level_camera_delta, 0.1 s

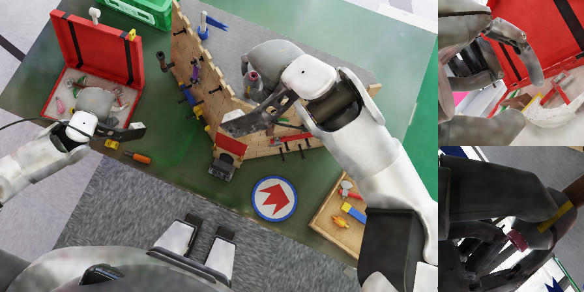R 65 618 280, 13 99 1, -38 4 92, 35, tips 97 95 121, 81 160 120, 44 105 59, 26 112 67, 5 111 69. L -317 927 345, -28 93 22, -33 12 -94, 31, tips 47 -99 137, 37 -158 131, 12 -108 69, -7 -113 76, -29 -111 74. Camera 974, 0 97 24, 100 0 0

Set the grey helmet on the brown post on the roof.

R500503500500500500465t500499500i500500500 L500500500500500500498t500500500i500500500
